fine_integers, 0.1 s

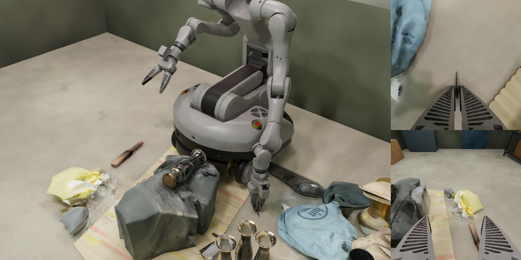R 354 -277 476, 80 -1 -61, -2 -100 0, 119. L 311 383 16, 3 4 -100, 78 -62 0, 11. Camera 1588 1107 1470, -62 -55 -56, -66 75 0
35419,-27659,47595,28082,-244,13907,11911,31057,38348,1577,-28091,-13549,-603,1105

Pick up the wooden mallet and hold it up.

35419,-27659,47596,28082,-244,13907,11911,30949,38341,1570,-28117,-13507,-582,140
